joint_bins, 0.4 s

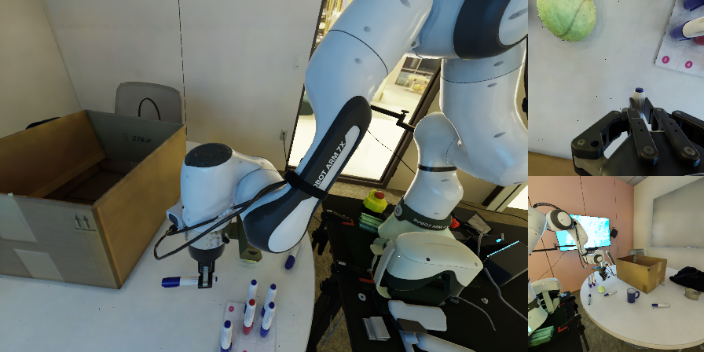R joints 22 36 3 -114 -7 151 12, 554 243 60, 2 -2 -100, -29 96 -3, 17. Camera 445 532 553, 4 -85 -53, -98 -13 14

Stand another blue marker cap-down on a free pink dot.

170 78 104 91 36 114 145 0
